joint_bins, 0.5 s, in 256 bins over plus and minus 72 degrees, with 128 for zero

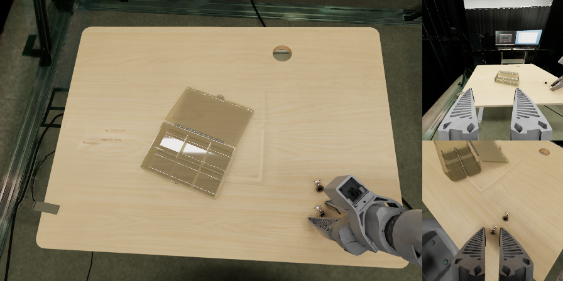R joints 14 -58 -76 -107 82 -66 -8, 523 -153 19, 25 24 -94, 71 -71 0, 42. L joints 128 -3 -9 -164 -6 16 -7, 337 256 182, 93 -2 -36, -2 -100 -1, 119. Camera 392 23 783, 35 9 -93, 6 -100 -7

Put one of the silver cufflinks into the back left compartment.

128 128 127 128 127 128 130 17 128 128 128 128 128 128 128 252
